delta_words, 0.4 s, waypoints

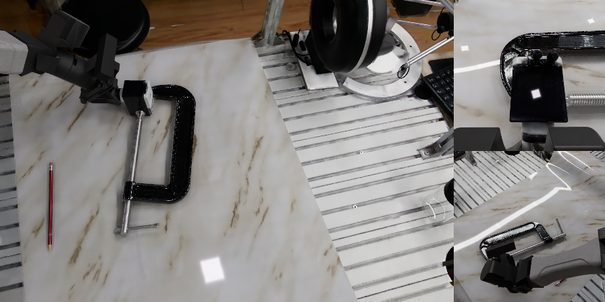R -206 805 529, 72 69 5, -1 7 -100, 12. Camera 819, 6 89 45, 100 -7 0

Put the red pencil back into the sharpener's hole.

R left 3 up 11 near 40 tipnear 7 tipleft 5 open 2
